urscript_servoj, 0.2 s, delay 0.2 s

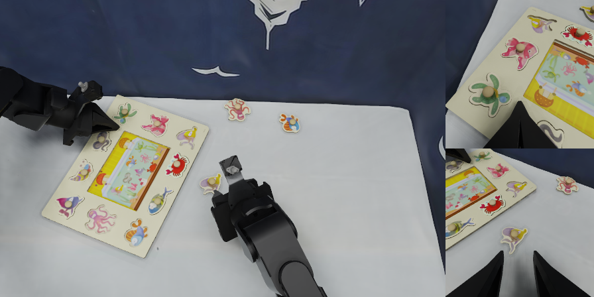R joints 0 6 29 -109 -5 -2 56, 377 -20 60, 68 37 -64, 48 -88 1, 34. L joints 58 -33 -73 38 19 -64 17, 528 219 21, 13 -74 -66, -99 -17 0, 0. Camera 96 -21 747, 47 1 -88, 3 -100 0
servoj([-0.0024, 0.1090, 0.5141, -1.9070, -0.0836, -0.0356, 0.9696]) # right
rq_move(167) # right
servoj([1.0116, -0.5697, -1.2757, 0.6574, 0.3296, -1.1173, 0.2977]) # left
rq_move(255) # left

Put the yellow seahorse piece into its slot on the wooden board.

servoj([-0.0174, 0.0926, 0.5225, -1.8602, -0.0817, -0.0336, 0.9532]) # right
rq_move(166) # right
